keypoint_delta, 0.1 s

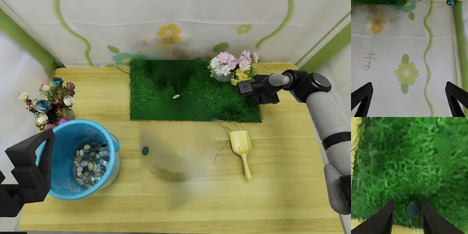R 261 704 304, -30 95 -6, -17 1 99, 33. L -217 266 64, 1 60 80, -100 2 0, 89. Camera 731, -1 95 33, 100 2 0

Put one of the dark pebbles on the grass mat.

R501502502500501499499500508
